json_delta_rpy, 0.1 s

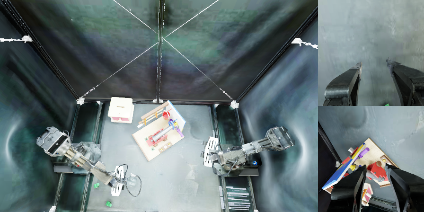R 35 -258 233, 42 11 -90, -89 22 -39, 30. L -142 194 83, -1 -23 -97, -100 5 0, 39. Camera -209 9 1248, 44 -1 -90, 2 -100 2

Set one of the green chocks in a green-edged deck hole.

{"right": {"grip": 0.49}, "left": {"position": {"x": -13.9, "y": 7.8, "z": 0.0}, "rotation": {"roll": 0.2, "pitch": 0.1, "yaw": -2.1}, "grip": 0.62}}
